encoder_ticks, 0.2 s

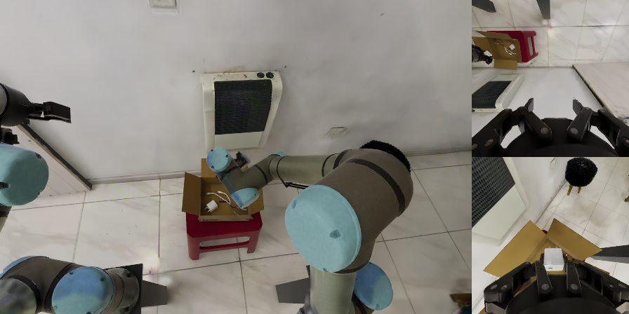R joints 117 -63 119 -148 -110 -93, 409 -43 682, 20 -28 -94, -80 -60 1, 42. L joints 72 -126 113 -105 -83 -14, 370 456 1121, 47 3 -88, -8 100 -1, 88. Camera -22 49 1617, 50 -8 -86, -3 -100 8
3376,1333,3398,368,796,987,42,2863,613,3330,858,1101,1890,88

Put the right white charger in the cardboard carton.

3379,1421,3404,274,782,994,2,2863,613,3330,858,1101,1890,88
